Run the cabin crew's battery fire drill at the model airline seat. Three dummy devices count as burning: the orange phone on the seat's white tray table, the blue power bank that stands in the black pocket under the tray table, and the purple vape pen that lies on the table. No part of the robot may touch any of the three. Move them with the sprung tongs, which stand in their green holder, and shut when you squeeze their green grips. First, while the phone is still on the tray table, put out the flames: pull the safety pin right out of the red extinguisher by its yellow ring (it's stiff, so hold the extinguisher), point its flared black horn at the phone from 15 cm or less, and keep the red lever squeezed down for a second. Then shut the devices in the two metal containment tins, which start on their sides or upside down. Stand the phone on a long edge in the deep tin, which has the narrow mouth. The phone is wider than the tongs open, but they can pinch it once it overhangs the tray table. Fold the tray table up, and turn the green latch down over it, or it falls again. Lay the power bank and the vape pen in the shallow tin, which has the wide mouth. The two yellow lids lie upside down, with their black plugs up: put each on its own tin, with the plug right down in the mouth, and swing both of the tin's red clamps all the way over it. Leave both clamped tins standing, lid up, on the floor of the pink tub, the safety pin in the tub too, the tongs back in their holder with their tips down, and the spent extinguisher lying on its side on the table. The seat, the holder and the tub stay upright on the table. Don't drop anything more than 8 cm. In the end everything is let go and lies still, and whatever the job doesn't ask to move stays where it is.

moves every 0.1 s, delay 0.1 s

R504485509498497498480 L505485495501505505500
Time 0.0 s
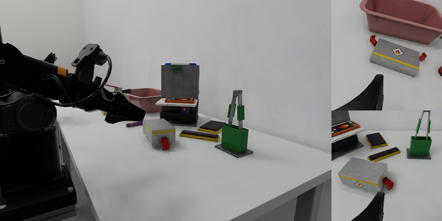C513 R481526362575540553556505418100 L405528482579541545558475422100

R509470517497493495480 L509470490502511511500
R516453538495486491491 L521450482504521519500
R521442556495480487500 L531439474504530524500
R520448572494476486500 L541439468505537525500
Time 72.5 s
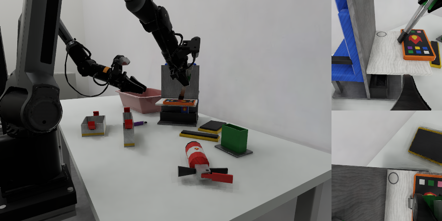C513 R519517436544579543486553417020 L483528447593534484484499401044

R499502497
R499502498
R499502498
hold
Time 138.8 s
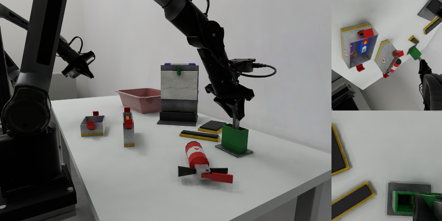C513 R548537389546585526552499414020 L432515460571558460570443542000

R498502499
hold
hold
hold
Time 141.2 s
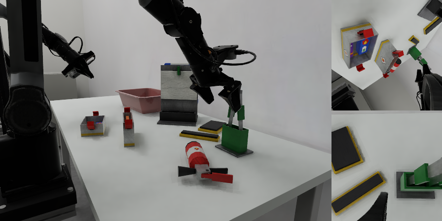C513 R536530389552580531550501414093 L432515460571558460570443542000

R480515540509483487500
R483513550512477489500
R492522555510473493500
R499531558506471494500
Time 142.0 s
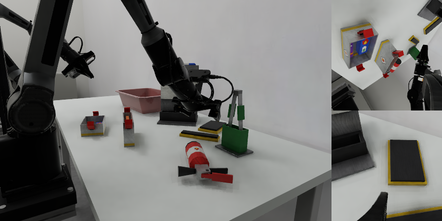C513 R531544416547562564581498442093 L432515460571558460570443542000

R500504505
R499503504
R500503503
R500503502
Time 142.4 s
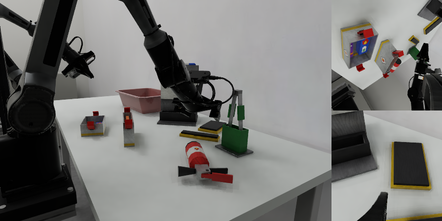C513 R531544417545561565583498445093 L432515460571558460570443542000

R500503502
R500502501
hold
hold
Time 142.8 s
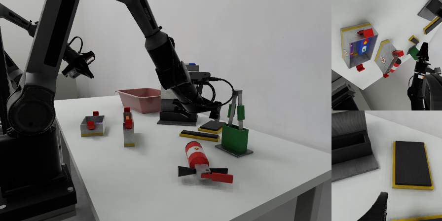C513 R531545418544561566584498445093 L432515460571558460570443542000

hold
R506507508
R512514516
R516521525
R518524529
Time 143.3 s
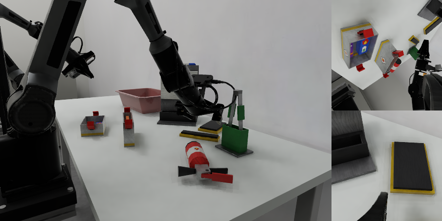C513 R534548421544561566584498445093 L432515460571558460570443542000

R516523528
R514522524
R511518517
R509514513
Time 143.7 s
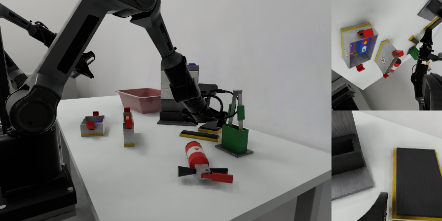C513 R539555429544560567584499446093 L432515460571558460570443542000

R505509507
R501504503
R499502500
hold
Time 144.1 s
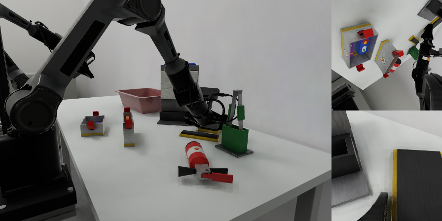C513 R541558432544560566584498446093 L432515460571558460570443542000

hold
hold
hold
hold
hold
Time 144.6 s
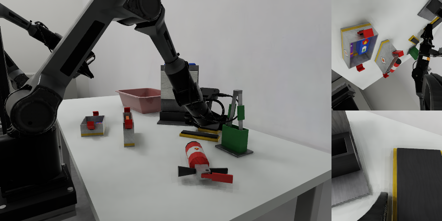C513 R541559432544561566584498445093 L432515460571558460570443542000

hold
hold
R500500500500500500460 L517497500503505495540
R500499500500500500460 L533494499506509491540
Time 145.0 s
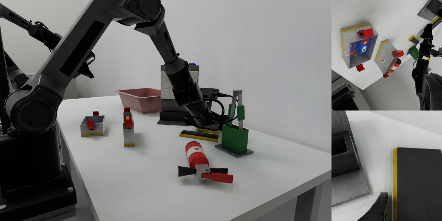C513 R541559432544561565584498445085 L433515460571558460570442542006

R500500500500500500460 L559489500510516483540
R500500500500500500460 L577486501513520478540
R498486500502502501460 L588484500515523475540
R496472500503503503460 L591483499516523473532
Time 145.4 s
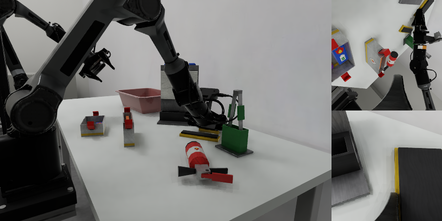C513 R541559432544561565584498445072 L451512459572549451565428522071

R481461501513509512490 L584485498514522475515
R469452503524515520490 L576487496513521478500
R457452504531518526490 L556490495509517483500
R451453504535519529490 L540492494507513488500
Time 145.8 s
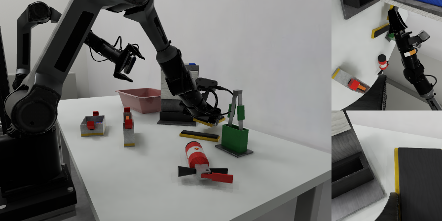C513 R534549431544560567575518436072 L478508459571539441546411496094

R447453504536519530490 L521496494503508493500
R444454503537518530490 L509498495501504497500
R444454507538516530490 L503500495501503499500
R445453511538515530490 L502500495
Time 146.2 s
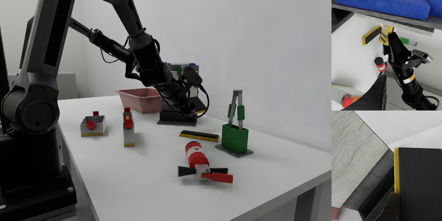C513 R515536432542548577545563436072 L485507459569536437538408489094

R447453516538514531490 L502500495
R449453520538514532490 L501500495
R453453522538513532490 L500500497
R457453522537513532490
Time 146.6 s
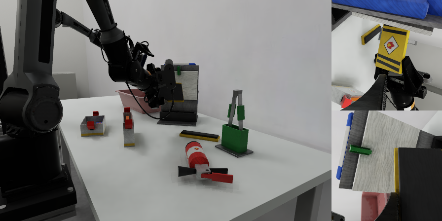C513 R497524438542532585507592462072 L486506458568536437538408489094

R466456519534512529490
R473460517531511526490
R483466514525508519490
R490470511520507514490
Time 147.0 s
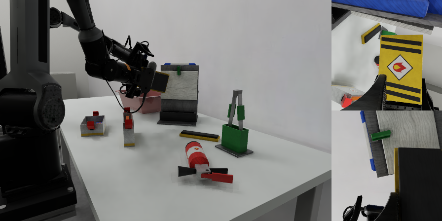C513 R485513445546518587472596495072 L485506458568536436538408488094

R496478507513504507490
R500485504508502502490
R502488502506501500490
R502489502505501499490
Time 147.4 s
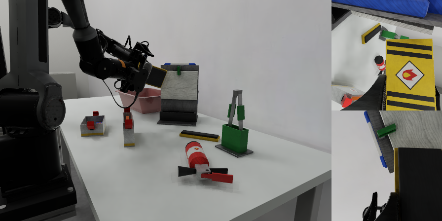C513 R483510446548514586463593506072 L485506458568536436538408488094

R502489502504501499490
R502490502504501498490
R501492502503500498490
R500494501
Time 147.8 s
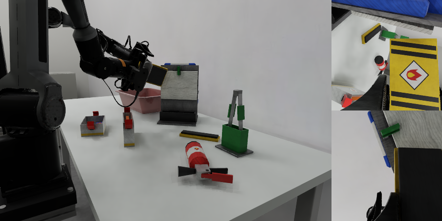C513 R483508447549511586463593509072 L485506458568536436538408488094

R500498501
hold
hold
hold
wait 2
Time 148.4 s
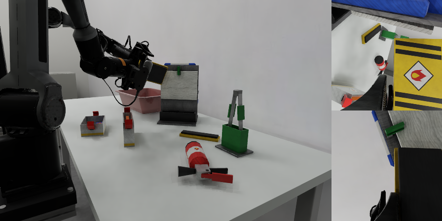C513 R483507447549510587464593510072 L485506458568536436538408488094

hold
hold
hold
L507503494500500499500
L513506489500500498500
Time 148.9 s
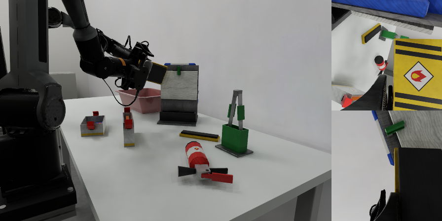C513 R483507447549510587464593510072 L485506458568536436538408488094

L518508485
L521508485
L519506488499497499500
L517505490499497499500
